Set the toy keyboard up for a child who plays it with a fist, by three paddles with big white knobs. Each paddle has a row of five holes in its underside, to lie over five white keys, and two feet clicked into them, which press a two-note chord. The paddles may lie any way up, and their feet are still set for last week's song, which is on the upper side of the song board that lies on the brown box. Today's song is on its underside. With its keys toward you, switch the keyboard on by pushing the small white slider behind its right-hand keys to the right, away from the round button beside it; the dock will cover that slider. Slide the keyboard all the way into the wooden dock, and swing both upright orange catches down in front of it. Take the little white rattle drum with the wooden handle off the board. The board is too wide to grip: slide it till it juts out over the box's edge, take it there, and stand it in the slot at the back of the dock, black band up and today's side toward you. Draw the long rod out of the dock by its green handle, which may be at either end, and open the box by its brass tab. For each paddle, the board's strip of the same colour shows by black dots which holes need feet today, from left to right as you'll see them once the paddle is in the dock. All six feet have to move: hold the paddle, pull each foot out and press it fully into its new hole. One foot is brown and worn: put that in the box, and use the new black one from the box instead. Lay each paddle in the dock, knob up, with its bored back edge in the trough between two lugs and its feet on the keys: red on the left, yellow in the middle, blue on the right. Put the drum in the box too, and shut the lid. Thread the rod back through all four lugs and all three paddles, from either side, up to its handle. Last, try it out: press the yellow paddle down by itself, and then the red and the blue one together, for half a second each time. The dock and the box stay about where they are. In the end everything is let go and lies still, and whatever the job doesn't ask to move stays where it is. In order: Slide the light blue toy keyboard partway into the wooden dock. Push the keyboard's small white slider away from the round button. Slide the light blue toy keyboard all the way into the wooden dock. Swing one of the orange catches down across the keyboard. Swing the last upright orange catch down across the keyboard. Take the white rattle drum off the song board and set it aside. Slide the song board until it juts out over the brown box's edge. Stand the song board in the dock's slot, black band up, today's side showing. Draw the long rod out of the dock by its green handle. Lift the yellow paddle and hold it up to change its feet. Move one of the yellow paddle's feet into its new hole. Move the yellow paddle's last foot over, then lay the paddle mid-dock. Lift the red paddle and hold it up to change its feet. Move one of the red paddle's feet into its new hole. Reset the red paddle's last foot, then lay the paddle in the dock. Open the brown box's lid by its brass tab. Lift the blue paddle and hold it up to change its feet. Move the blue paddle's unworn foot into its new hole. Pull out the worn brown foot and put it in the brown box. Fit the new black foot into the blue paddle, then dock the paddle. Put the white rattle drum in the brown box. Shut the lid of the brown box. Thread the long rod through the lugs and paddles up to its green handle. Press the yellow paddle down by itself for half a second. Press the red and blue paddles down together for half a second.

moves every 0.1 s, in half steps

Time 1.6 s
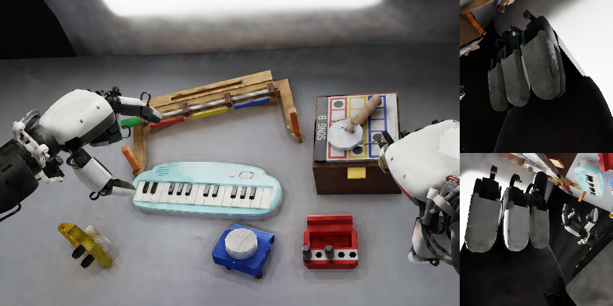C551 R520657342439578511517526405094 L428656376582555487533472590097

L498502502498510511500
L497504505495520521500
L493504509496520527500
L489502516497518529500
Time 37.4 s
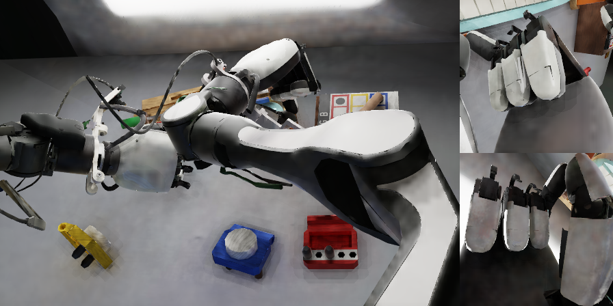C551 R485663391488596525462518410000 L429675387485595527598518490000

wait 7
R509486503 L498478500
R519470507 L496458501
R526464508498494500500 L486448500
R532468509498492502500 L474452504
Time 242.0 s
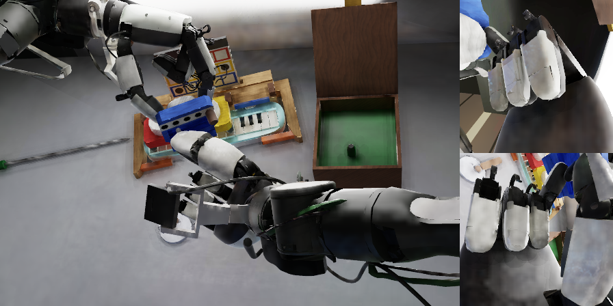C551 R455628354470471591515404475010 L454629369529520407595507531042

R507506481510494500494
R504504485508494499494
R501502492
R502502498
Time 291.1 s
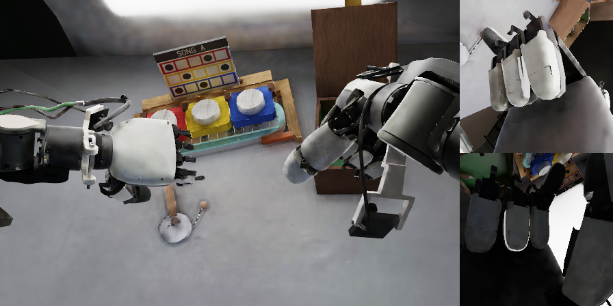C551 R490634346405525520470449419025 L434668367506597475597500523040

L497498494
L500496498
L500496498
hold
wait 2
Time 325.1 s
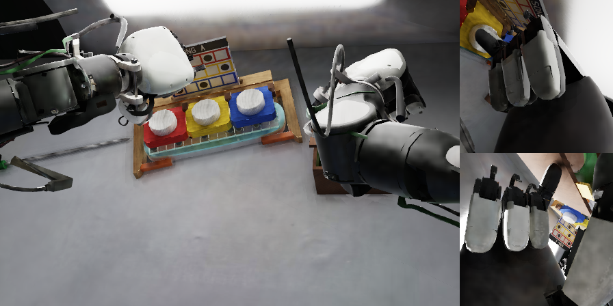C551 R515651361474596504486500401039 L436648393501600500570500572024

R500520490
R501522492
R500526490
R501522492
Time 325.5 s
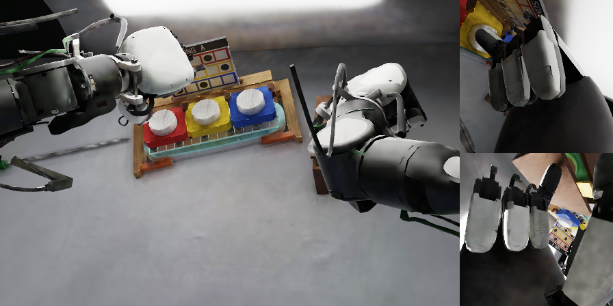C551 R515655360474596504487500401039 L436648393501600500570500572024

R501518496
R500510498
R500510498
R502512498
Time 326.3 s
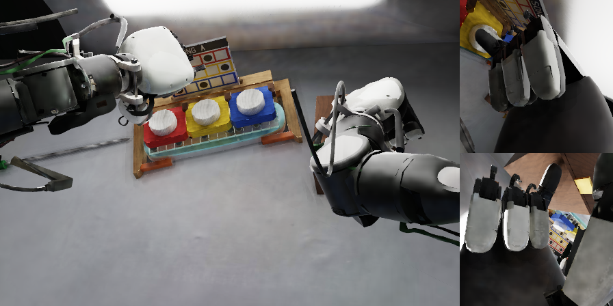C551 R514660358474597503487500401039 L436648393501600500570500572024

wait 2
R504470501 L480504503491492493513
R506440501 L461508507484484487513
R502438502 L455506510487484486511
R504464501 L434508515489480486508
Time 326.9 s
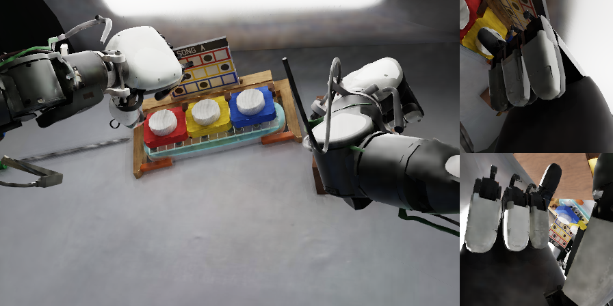C551 R514652359475597503488500401039 L432649393510599491565500576032

R504490497 L422514509485476482506
L437510509490482490505
L431510514495486495505
L427514514495486493505
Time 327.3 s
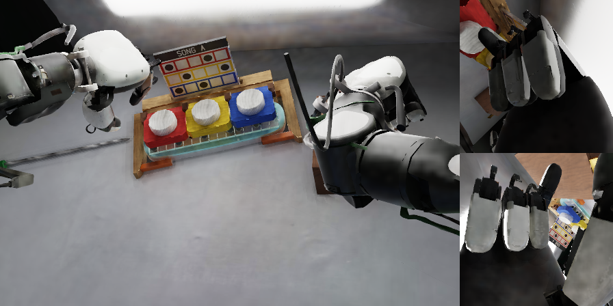C551 R515651359474597503487500401039 L421652394519597486557501582033

L423518513494484491500
L414516517495484495500
L410516517496484499500
L416516516495484497500
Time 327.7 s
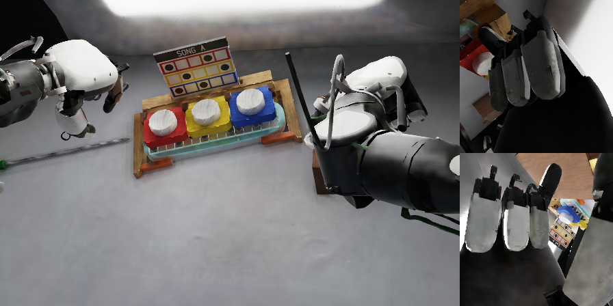C551 R515651359474597503487500401039 L407655396525596484549502587033

L417516512498486498500
L414516508496486499500
L416516508496488499500
L414514505496490501500
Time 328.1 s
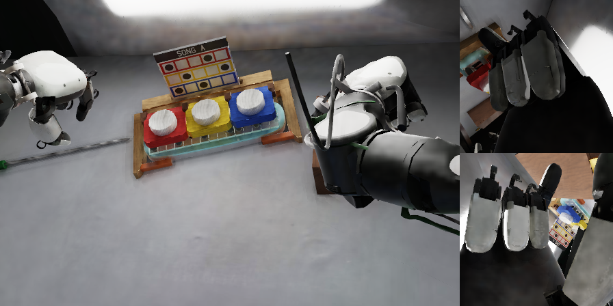C551 R515651359474597503487500401039 L394659397530594484540503592033

L409512503495494505500
L411510503495492507500
L409512503497492507500
L415516498496488503500
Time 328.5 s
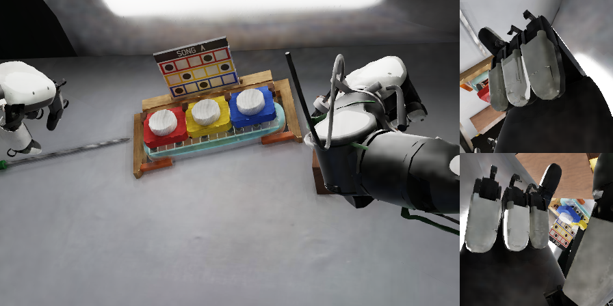C551 R515651359474597503487500401039 L379662396530594482534507594033

L422516495496490503500
L425514499498486500500
L421514503500482498500
L420516506498480498500
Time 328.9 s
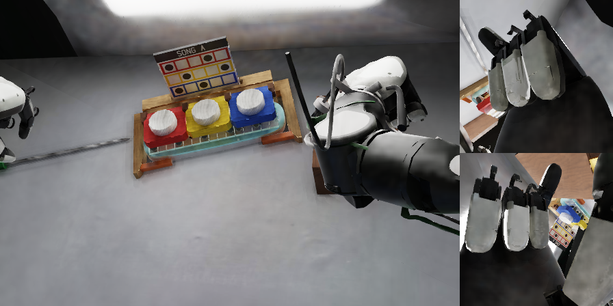C551 R515651359474597503487500401039 L364664396533593484524508597033

L422518505500478498500
L436518503504480497500
L447518499503482495500
L463514498502486498500
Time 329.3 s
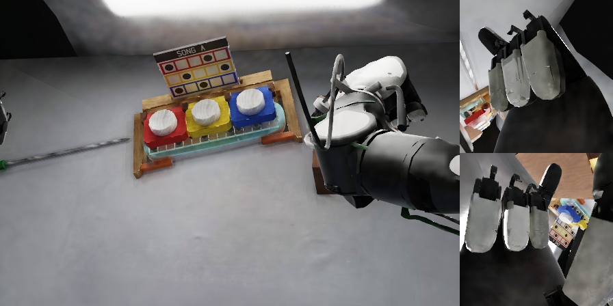C551 R515651359474597503487500401039 L352667397538592491511505599033

L467512499502488500500
L474508500504490497500
L476508500504490497500
L480506499504492499500
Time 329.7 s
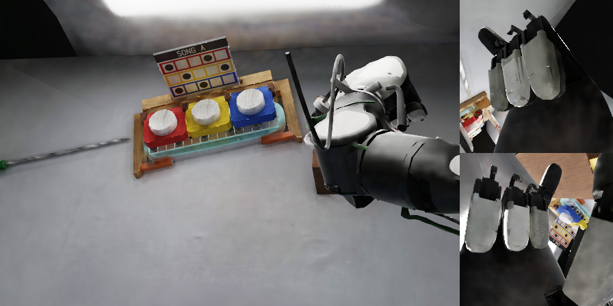C551 R515651359474597503487500401039 L348668397540592496503503600033

L484506499502494500500
L486506498502494498500
L484506501502492498500
L482506501502492500500
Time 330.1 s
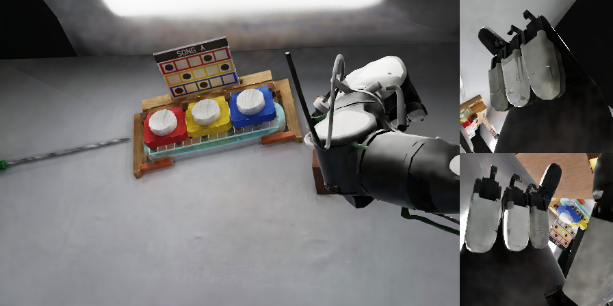C551 R515651359474597503487500401039 L345669397541591500498501600033

L490504500
L496502499
hold
hold
L504502499
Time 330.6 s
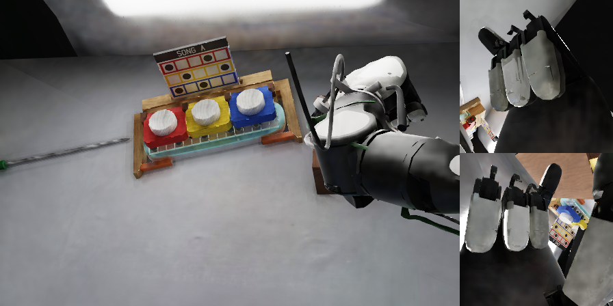C551 R515651359474597503487500401039 L344669397541591501497501600033

L510504500500502500500
L514504502
L514504500500502498500
L510504498
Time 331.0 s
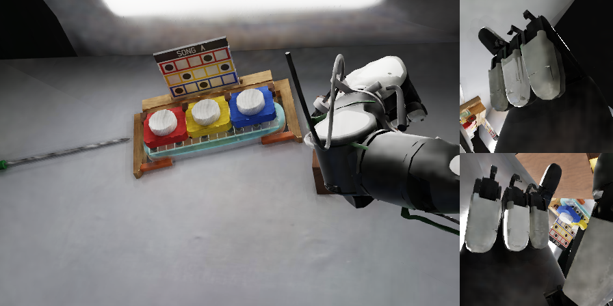C551 R515651359474597503487500401039 L345670398541591501498500600033

hold
hold
hold
L507514503
L509524505
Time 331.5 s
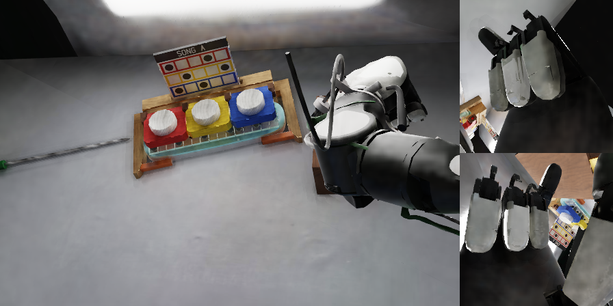C551 R515651359474597503487500401039 L347671398541591500498500600033

L511528502
L510524500
L508520501
L506518501
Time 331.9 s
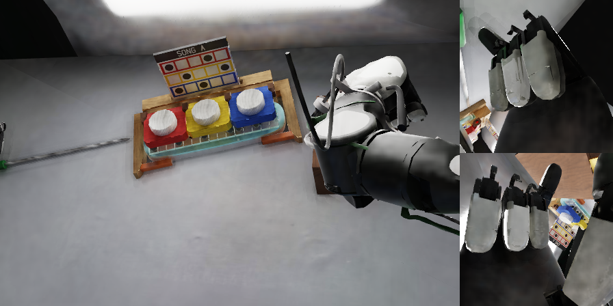C551 R515651359474597503487500401039 L348675398541591500499501600033

L506516501
L506516501
L506512501
L504510499
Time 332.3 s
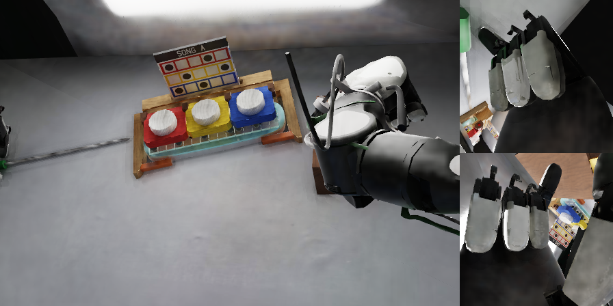C551 R515651359474597503487500401039 L349677398541591500499501600033

L504510499
L504508499500500500495
L504508497500500500495
L504508497500500500493
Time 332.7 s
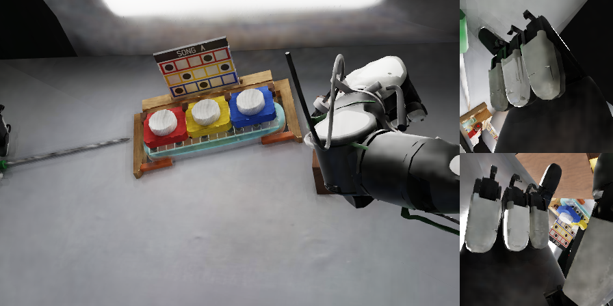C551 R515651359474597503487500401039 L349678399541591501499499600033

L502506498498500500493
L502506498498500500493
L502504498498498500493
L501504496500498500493
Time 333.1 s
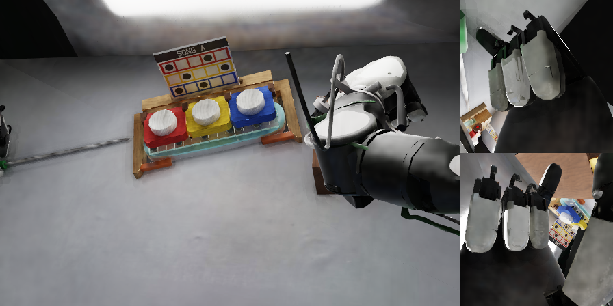C551 R515651359474597503487500401039 L349678399541591502498499600025

L501504496500500500493
L501502496498500498493
L500502498498500500493
L498500500500500502493
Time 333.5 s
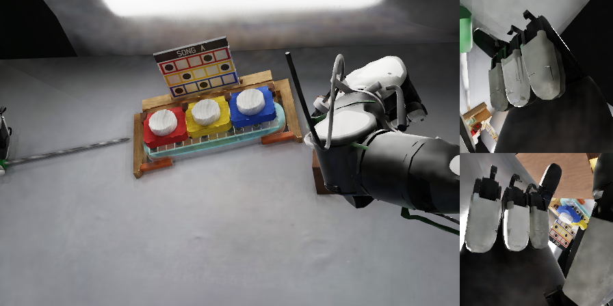C551 R515651359474597503487500401039 L350678399541591501498500600016

L498500500500500500494
L500500500500500498495
L498498502500500500495
L498498502500500502495
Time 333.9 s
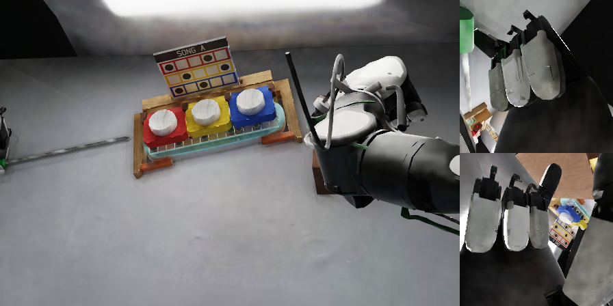C551 R515651359474597503487500401039 L350678398541591501498500600014

L500500500500500500495
L500500500500500500507
hold
hold
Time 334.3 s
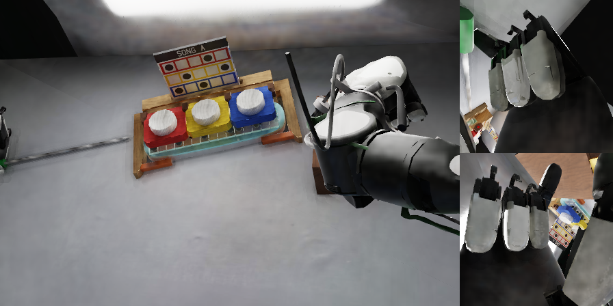C551 R515651359474597503487500401039 L350678398541591501498500600014

hold
hold
L497478494500500498500
L494456489
L496444489502498498500
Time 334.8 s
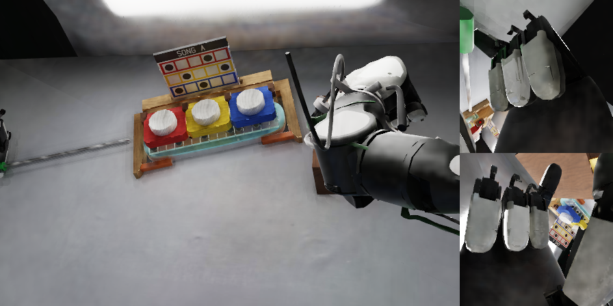C551 R515651359474597503487500401039 L350677396543590499498502600014

L493436497504496497500
L505454503
L512472508
L520486509
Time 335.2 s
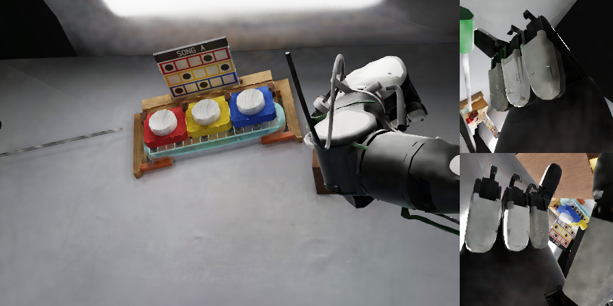C551 R515651359474597503487500401039 L351670396542591500497501600014

L519494505
L517496505
L517496505
L517496505
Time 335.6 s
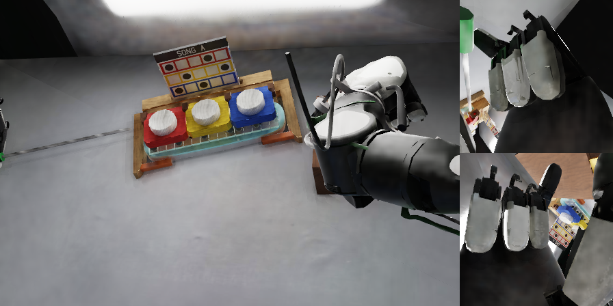C551 R515651359474597503487500401039 L354670396542591500497502600014

L515496504
L507496505
L503494506
L499494504
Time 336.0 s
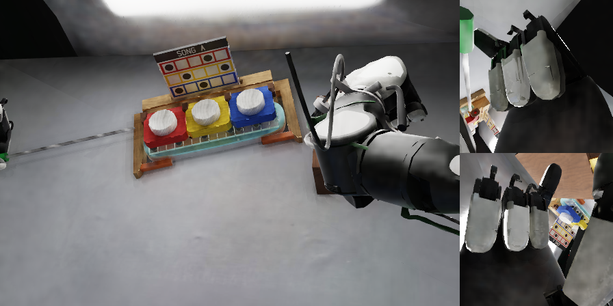C551 R515651359474597503487500401039 L356671395543590500497502600014

L499494504
L499494504
L499494504
L499494504
L498496502
L498496502
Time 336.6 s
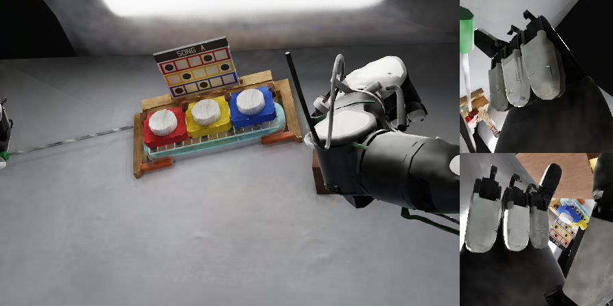C551 R515651359474597503487500401039 L356670396543590500497501600014

hold
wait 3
L503498504
L507496505
L509494507500498502500
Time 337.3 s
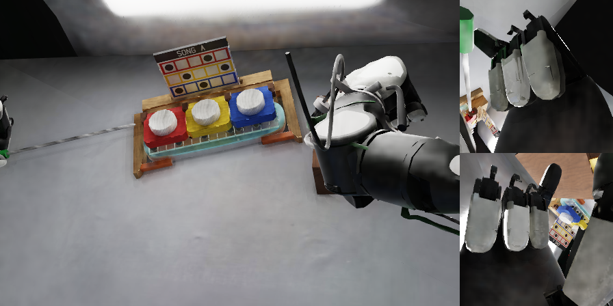C551 R515651359474597503487500401039 L356669397542591501497501600014

L509494507
L511496502
L506500499
hold
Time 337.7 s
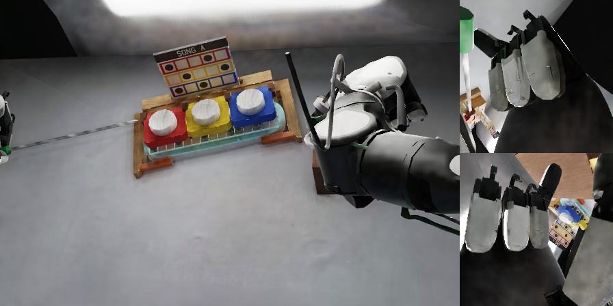C551 R515651359474597503487500401039 L357669397542591501496500600014

hold
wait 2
L506502501
L512502500
L520504499
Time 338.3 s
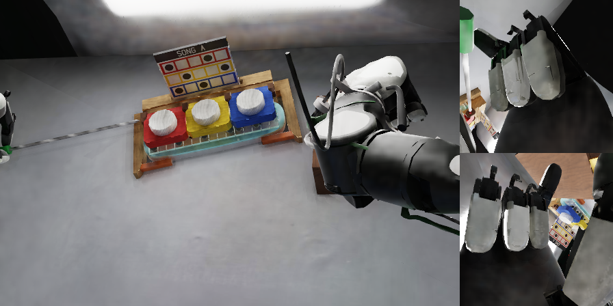C551 R515651359474597503487500401039 L358669398542591501496500600014

L524506498
L518506499
L516504499
L516504499
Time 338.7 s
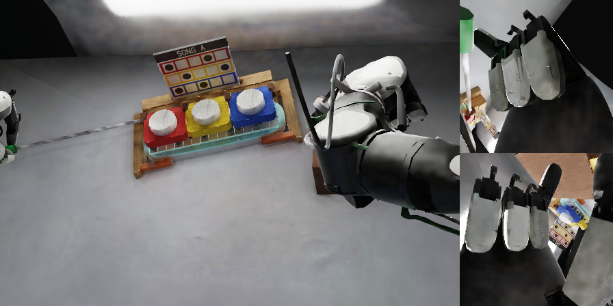C551 R515651359474597503487500401039 L361669398542591502496500600014

L514504500
L516504499
L516504499
L514502500
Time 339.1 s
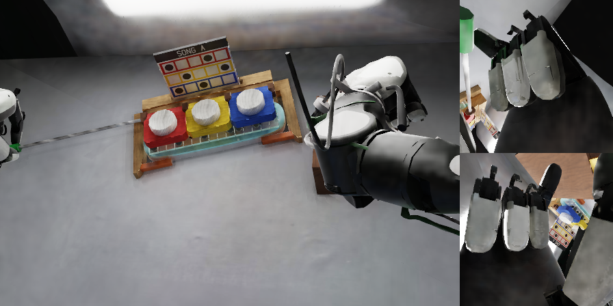C551 R515651359474597503487500401039 L363669398542591502496500600014

L510504498
L504504499
hold
hold
L504502497
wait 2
L506500499
